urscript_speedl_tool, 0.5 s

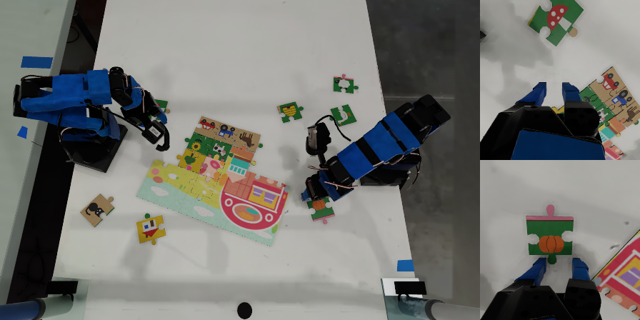R 167 620 162, -1 100 0, -96 -1 -27, 29. L -174 579 322, 20 98 5, 85 -20 48, 17. Camera 636, 1 93 37, 100 -1 0

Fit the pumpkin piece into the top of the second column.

speedl(in_tool([0.002, 0.004, 0.006, -0.05, 0.01, 0.01]), a=5) # right
rq_move(240) # right
speedl(in_tool([0.000, 0.000, 0.000, 0.00, 0.00, 0.00]), a=5) # left
rq_move(216) # left
